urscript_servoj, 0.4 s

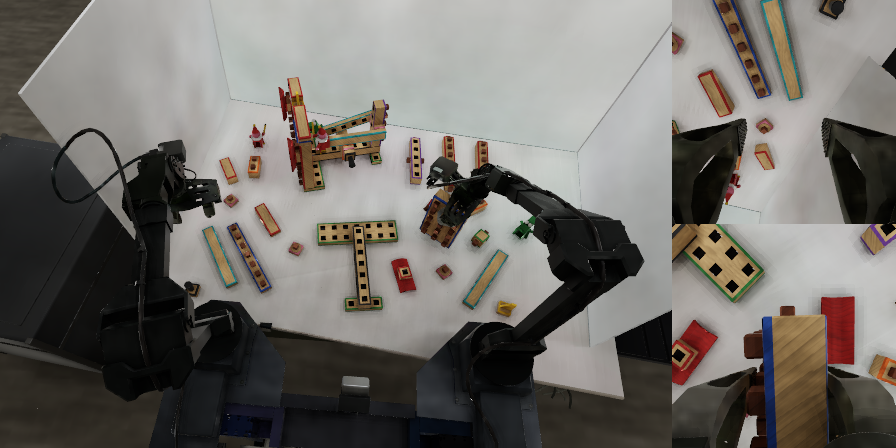R joints 3 3 34 19 43 -63, 346 -215 137, 16 23 -96, 79 -61 -1, 43. L joints 18 -29 40 -1 70 0, 225 362 256, 15 5 -99, -30 95 1, 55. Camera -197 31 996, 50 3 -87, 7 -100 1
servoj([0.0506, 0.0444, 0.5988, 0.3358, 0.7563, -1.0952]) # right
rq_move(92) # right
servoj([0.3148, -0.5055, 0.6996, -0.0126, 1.2141, 0.0064]) # left
rq_move(46) # left

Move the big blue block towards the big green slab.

servoj([0.0665, 0.0694, 0.6201, 0.3266, 0.7122, -1.0856]) # right
rq_move(255) # right
servoj([0.3187, -0.4919, 0.7006, -0.0121, 1.2148, 0.0100]) # left
